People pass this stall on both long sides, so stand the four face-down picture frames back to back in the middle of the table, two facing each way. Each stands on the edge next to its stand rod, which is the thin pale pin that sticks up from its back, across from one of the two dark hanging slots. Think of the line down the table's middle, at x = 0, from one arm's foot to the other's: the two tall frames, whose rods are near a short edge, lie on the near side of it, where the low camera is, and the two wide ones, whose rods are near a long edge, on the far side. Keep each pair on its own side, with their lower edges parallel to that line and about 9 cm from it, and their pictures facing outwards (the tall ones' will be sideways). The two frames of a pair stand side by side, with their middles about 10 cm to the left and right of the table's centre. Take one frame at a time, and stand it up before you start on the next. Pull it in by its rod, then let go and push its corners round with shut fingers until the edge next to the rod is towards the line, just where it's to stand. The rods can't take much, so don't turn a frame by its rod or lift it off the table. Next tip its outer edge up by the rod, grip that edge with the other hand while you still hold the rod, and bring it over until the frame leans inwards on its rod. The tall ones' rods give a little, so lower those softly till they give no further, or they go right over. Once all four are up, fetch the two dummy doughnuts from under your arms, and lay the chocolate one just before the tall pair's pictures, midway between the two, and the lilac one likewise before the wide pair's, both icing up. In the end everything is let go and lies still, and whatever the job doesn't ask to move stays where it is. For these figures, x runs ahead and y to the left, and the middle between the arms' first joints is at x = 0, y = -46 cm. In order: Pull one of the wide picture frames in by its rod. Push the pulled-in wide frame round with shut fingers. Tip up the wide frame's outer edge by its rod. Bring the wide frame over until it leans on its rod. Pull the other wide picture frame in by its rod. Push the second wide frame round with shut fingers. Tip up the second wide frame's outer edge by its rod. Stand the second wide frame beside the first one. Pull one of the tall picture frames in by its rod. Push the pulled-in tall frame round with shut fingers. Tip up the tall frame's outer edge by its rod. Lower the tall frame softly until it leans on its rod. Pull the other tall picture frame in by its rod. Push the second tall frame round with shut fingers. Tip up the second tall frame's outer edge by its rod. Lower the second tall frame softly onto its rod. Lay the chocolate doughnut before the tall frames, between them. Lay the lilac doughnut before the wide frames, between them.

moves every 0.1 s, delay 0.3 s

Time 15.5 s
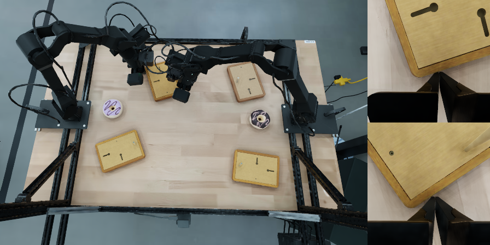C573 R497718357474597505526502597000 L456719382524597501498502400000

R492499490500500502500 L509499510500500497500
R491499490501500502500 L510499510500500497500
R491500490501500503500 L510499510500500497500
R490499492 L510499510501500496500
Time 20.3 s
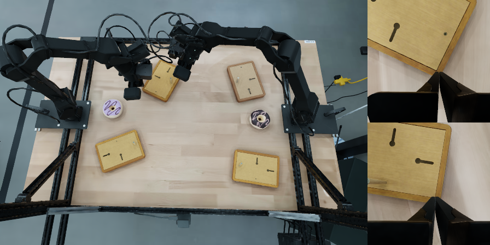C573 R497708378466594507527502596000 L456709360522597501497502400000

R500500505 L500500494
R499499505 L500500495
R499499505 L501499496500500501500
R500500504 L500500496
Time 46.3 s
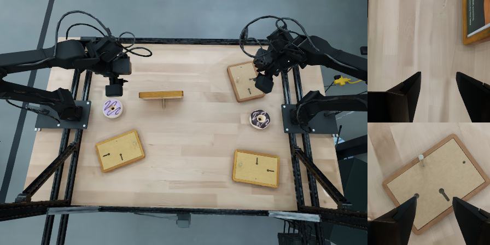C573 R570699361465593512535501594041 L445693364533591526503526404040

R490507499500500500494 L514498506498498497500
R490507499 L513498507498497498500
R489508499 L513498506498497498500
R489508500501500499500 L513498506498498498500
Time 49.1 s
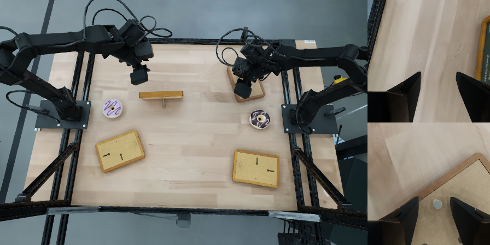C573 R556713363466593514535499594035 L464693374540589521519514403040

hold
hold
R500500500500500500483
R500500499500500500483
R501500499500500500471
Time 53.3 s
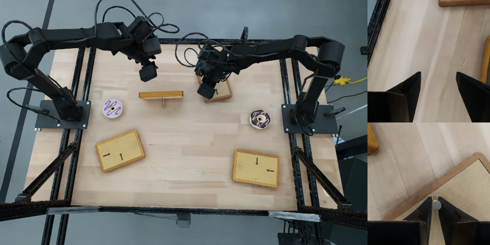C573 R520713362466593513535499594007 L472695378542589519525509404040

R500500501500500500514 L513502507498497498500
R500499502500500500514 L513502507498497498500
R504495499500500500512 L513501507498498497500
R508493497 L513501506498498497500
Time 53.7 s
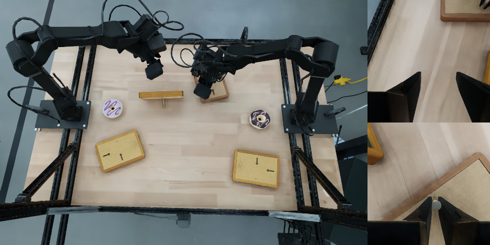C573 R518713362466593513535500594008 L477696381544588519528506404040

R510492496 L513501506498497498500
R510492496 L513501506498497498500
R510491496 L513501507498498498500
R510492496 L512503507498498498500
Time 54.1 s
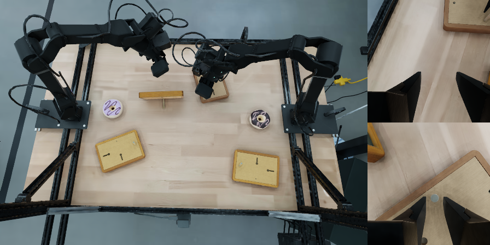C573 R520711361466593513535500594019 L482697383546587518532502405040

R510493496500499499500 L513502507498498497500
R510493496500497499500 L513502506498497498500
R512496494499495498500 L513502506498497498500
R512496494499494498500 L513501507498498497500
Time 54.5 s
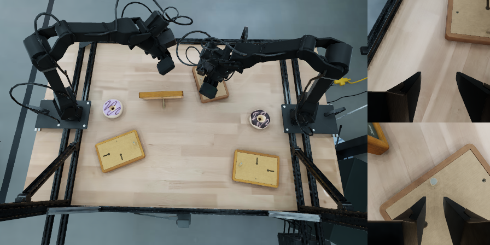C573 R524707360467593513535500594019 L487698386548586517535499406040

R513499494499494498500 L512502507498498498496
R512499494500493498500 L514501507498497498500
R513499494499493497500 L514501506498497497500
R512499494499493497500 L512503506498498498500
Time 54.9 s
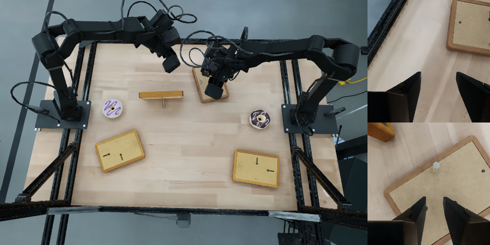C573 R528706357468594510528500596019 L492700388550585516538495408039

R507500496499496498500 L508500504
R507500496500496499500 L508499503499499499500
R508499495500495498500 L509500504499498498500
R508499496500495498500 L508501505499498498500
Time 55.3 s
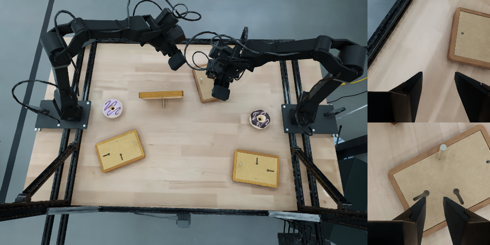C573 R533705355470595506519500598019 L496701390551585516541492409036

R507499497499496499500 L507501504499499498500
R507500497499496499500 L508500503499499499500
R507500496500496498500 L507501503498499499500
R505499497500496499500 L507501502
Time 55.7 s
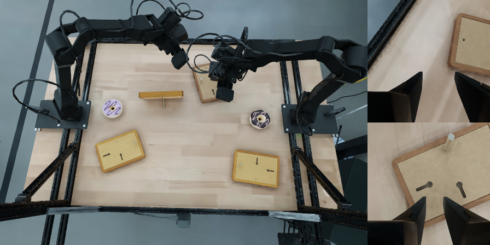C573 R536705354472596504514500599019 L499701392552584516543490410036

R505499498500497499500 L506500503499499499500
R505500498499497499500 L505500502
R505500497 L505500503500499499500
R504500498500498499500 L505500503500499499500
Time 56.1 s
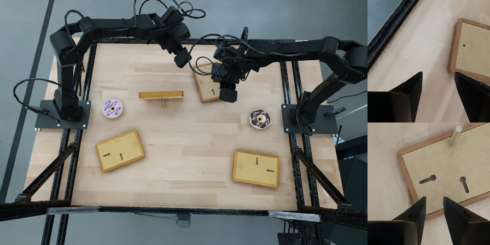C573 R538705353473596502509501600019 L502702393553584515544488411036

R504499499500498499500 L504500502499499499500
R504500499500497499500 L504500502
R504499498 L505500502499499499500
R504500498500498499500 L505500502
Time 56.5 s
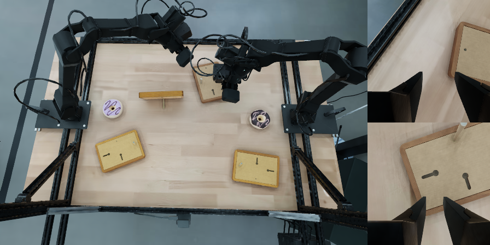C573 R540705351475597500506501600019 L503702394553583515545487412036

R504500498500498499500 L504501502
R504499498500497499500 L504500501499499499500
R504499498499497499500 L504500502
R504500498499497499500 L505500502
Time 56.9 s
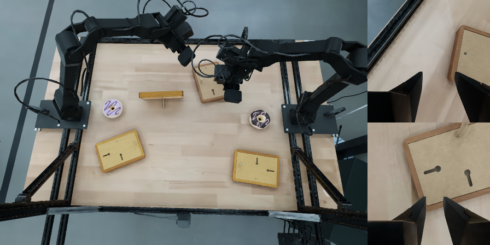C573 R542704351476597499502501600019 L505703394554583515546486412036

R503500499 L504500502
L502499500
hold
hold
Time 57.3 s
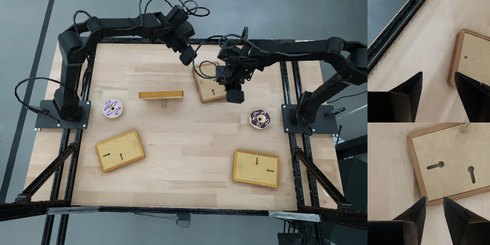C573 R543704350477597498499502600019 L506703395554583515547485413036

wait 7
R500503496 L504504499499500501491
R500506492500500498500 L507508499498500503491
R500507489500500497492 L508511498497500504486
R500507489500500497492 L507511499498500504491
R500508488500500497492 L508510498498501504487
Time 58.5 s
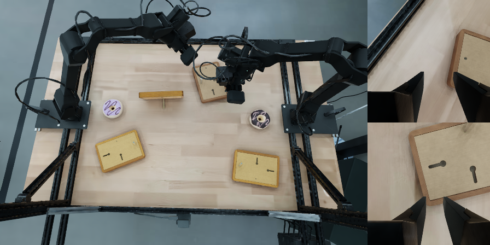C573 R543705348478597497498502600019 L508704395553584513546485413028

R500508489500500497500 L509509498498501504491
R500509489 L508510499498500504491
R500508490500501498500 L507511499498500504495
R499509492500501498491 L506511498498501503500
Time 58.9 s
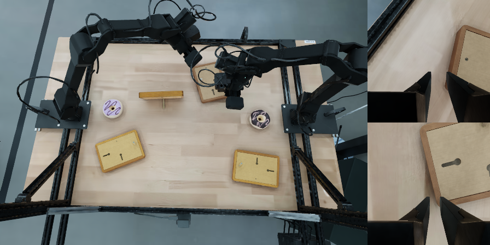C573 R543708344482598497498502600009 L511708394548587510547485413012

R499510494500500498491 L505511498498501503500
R499513498 L504512498499500502495
R499513500 L501514498500500501495
R499514502 L501513497
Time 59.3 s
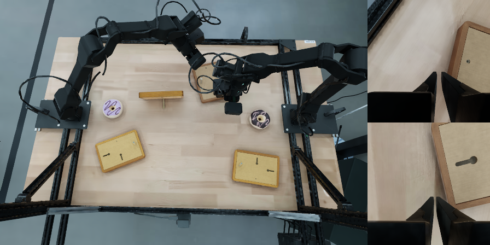C573 R543712340485599497499503600000 L513713393544589508547485413005

R498513503 L501513498
R498508506 L502508495
R498502509 L502504492
R503500510 L496501491496497503500
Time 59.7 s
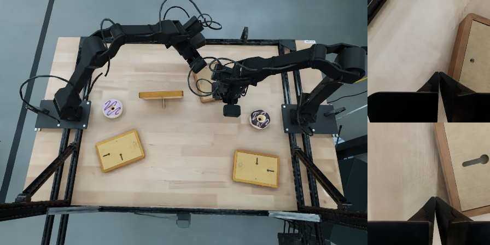C573 R543717341485599497499502600000 L514718392544590508546485413000

R507500509 L491501491493495505500
R510501509 L490500491492494505500
R509500509500500502500 L490501491493494505500
R508499510501500503500 L491500489493494505500
